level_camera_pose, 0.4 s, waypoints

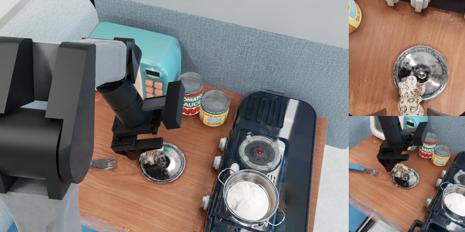R -85 621 381, 33 94 -5, -11 -1 -99, 66. Camera 649, 0 81 59, 100 0 0
R479655345533594495489499401066

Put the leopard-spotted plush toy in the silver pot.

R480657344533594494489498401067
